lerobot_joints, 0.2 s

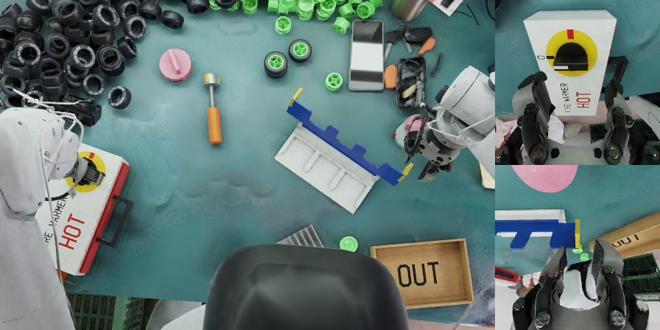R joints -4 -40 -10 -78 28 57 68, 393 -279 127, -24 15 -96, -53 -85 0, 34. L joints 139 76 -79 -107 -58 -11 -11, 331 364 136, 0 1 -100, -27 -96 -1, 71. Camera 167 31 1299, 17 1 -99, 7 -100 0
{"right_j1.pos": -4.2, "right_j2.pos": -40.1, "right_j3.pos": -9.9, "right_j4.pos": -78.4, "right_j5.pos": 28.0, "right_j6.pos": 57.2, "right_j7.pos": 67.6, "right_grip.pos": 28, "left_j1.pos": 139.1, "left_j2.pos": 76.3, "left_j3.pos": -79.0, "left_j4.pos": -106.5, "left_j5.pos": -57.6, "left_j6.pos": -11.4, "left_j7.pos": -10.7, "left_grip.pos": 59}

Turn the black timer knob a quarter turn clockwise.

{"right_j1.pos": -4.2, "right_j2.pos": -40.1, "right_j3.pos": -9.9, "right_j4.pos": -78.4, "right_j5.pos": 28.0, "right_j6.pos": 57.2, "right_j7.pos": 67.6, "right_grip.pos": 28, "left_j1.pos": 139.8, "left_j2.pos": 75.9, "left_j3.pos": -79.0, "left_j4.pos": -104.9, "left_j5.pos": -57.3, "left_j6.pos": -12.4, "left_j7.pos": -11.5, "left_grip.pos": 60}
